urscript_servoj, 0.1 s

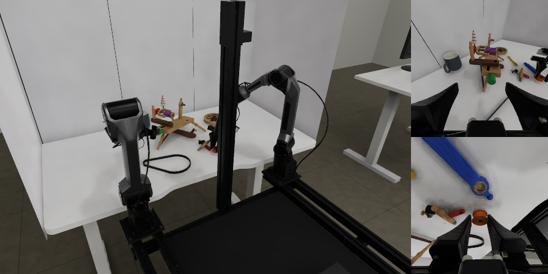R joints 33 92 -48 22 45 94, 214 -108 32, -4 30 -95, -98 -21 -2, 30. L joints -3 79 -31 76 -42 -48, 331 166 139, 65 -64 -41, -71 -71 -1, 100. Camera -711 420 705, 77 -40 -50, -46 -89 0
servoj([0.5710, 1.6047, -0.8342, 0.3779, 0.7769, 1.6431]) # right
rq_move(178) # right
servoj([-0.0472, 1.3715, -0.5496, 1.3224, -0.7255, -0.8386]) # left
rq_move(0) # left

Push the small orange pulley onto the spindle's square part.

servoj([0.5934, 1.5367, -0.8507, 0.3331, 0.7290, 1.5192]) # right
rq_move(207) # right
